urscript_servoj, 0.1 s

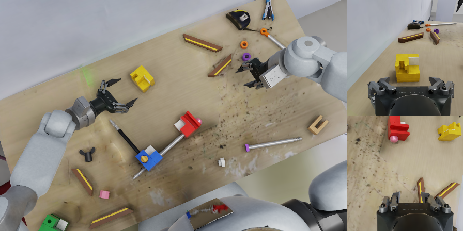R joints -53 15 -10 108 -10 -7 -50, 391 -317 138, 27 28 -92, 92 20 33, 49. L joints 20 -52 59 -59 -49 -13 34, 538 35 59, 26 -82 -51, -96 -28 -2, 92. Camera 145 41 1239, 20 -9 -98, -42 -91 0
servoj([-0.9165, 0.2691, -0.1773, 1.8919, -0.1767, -0.1214, -0.8770]) # right
rq_move(133) # right
servoj([0.3404, -0.9065, 1.0285, -1.0359, -0.8578, -0.2213, 0.5851]) # left
rq_move(26) # left

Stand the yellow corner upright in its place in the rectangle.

rq_move(130) # right
servoj([0.3501, -0.9276, 1.0225, -1.0020, -0.8739, -0.2347, 0.5965]) # left
rq_move(23) # left
